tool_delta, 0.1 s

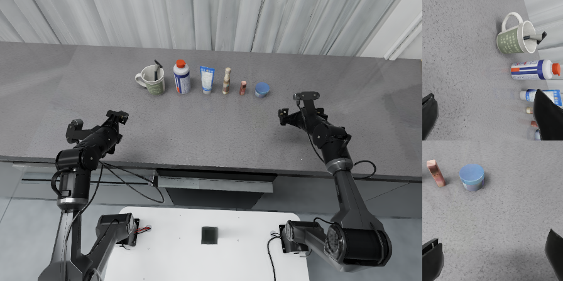R 301 638 466, -6 62 78, 100 1 6, 90. L -271 602 378, 6 61 79, 45 -73 52, 81. Camera 795, 2 88 48, 100 -2 0

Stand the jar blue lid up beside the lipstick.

R477510475495496503501 L519494522505507502501
